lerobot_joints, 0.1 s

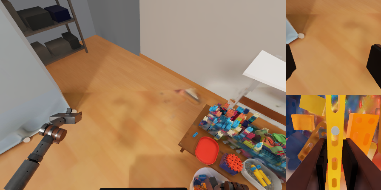R joints -108 82 98 -50 22 34 70, 258 -439 124, 0 0 -100, -99 -16 0, 15. L joints -81 -91 91 -101 15 45 -20, 661 458 488, 74 2 -67, 1 -100 -1, 72. Torso joints 310. Base. Camera 155 -1 1254, 66 0 -75, 0 -100 0
{"right_j1.pos": -108.4, "right_j2.pos": 81.8, "right_j3.pos": 97.8, "right_j4.pos": -50.0, "right_j5.pos": 21.6, "right_j6.pos": 34.0, "right_j7.pos": 69.9, "right_grip.pos": 21, "left_j1.pos": -80.9, "left_j2.pos": -91.1, "left_j3.pos": 91.5, "left_j4.pos": -100.6, "left_j5.pos": 15.0, "left_j6.pos": 45.1, "left_j7.pos": -20.1, "left_grip.pos": 100, "t1.pos": 309.9, "forward.pos": 0.0, "left.pos": 0.0, "turn_left.pos": 0.0}

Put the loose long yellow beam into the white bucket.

{"right_j1.pos": -108.1, "right_j2.pos": 81.8, "right_j3.pos": 97.6, "right_j4.pos": -49.9, "right_j5.pos": 21.6, "right_j6.pos": 34.6, "right_j7.pos": 69.7, "right_grip.pos": 46, "left_j1.pos": -80.9, "left_j2.pos": -91.1, "left_j3.pos": 91.5, "left_j4.pos": -100.6, "left_j5.pos": 15.0, "left_j6.pos": 45.1, "left_j7.pos": -20.1, "left_grip.pos": 100, "t1.pos": 309.9, "forward.pos": 0.0, "left.pos": 0.0, "turn_left.pos": 0.0}
